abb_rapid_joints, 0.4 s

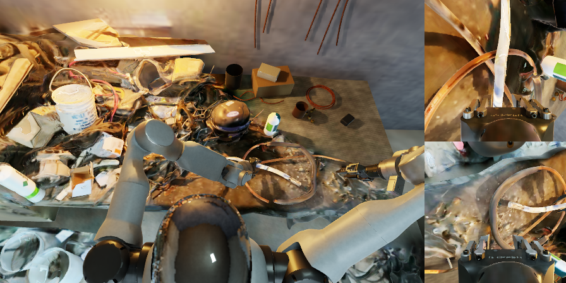R joints -106 -48 -7 82 -41 27 51, 382 -544 169, 26 39 -88, 24 86 45, 44. L joints 159 91 -78 -90 118 -28 19, 471 -226 41, 46 -49 -74, 76 -21 62, 38. Camera -38 -15 1166, 49 1 -87, 3 -100 0
T_ROB_R: MoveAbsJ [-106.3,-47.9,-6.7,81.9,-40.9,27.0,51.3], vmax, fine, tool0;
T_ROB_R: g_MoveTo 43.8;
T_ROB_L: MoveAbsJ [159.0,91.1,-78.4,-89.6,118.3,-27.9,19.2], vmax, fine, tool0;
T_ROB_L: g_MoveTo 37.9;

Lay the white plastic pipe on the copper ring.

T_ROB_R: g_MoveTo 44.6;
T_ROB_L: MoveAbsJ [154.4,86.1,-79.8,-99.5,116.8,-30.8,21.7], vmax, fine, tool0;
T_ROB_L: g_MoveTo 38.7;
